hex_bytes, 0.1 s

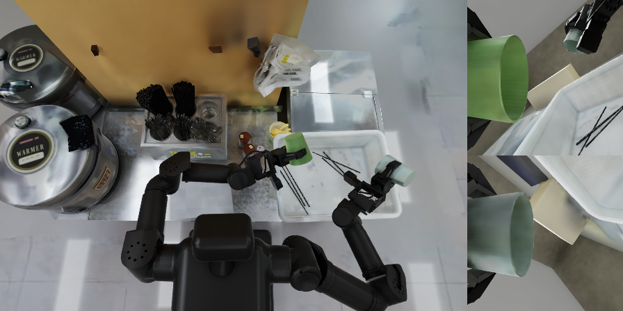R 648 1008 259, 80 6 60, -29 -83 47, 88. L 271 1023 359, 90 5 43, -28 82 49, 91. Camera 1334, -1 95 30, 100 1 0

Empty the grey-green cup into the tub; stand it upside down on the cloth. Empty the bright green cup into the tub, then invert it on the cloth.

7FF7F97FF80080080065E80F8007EB8077E87F5664
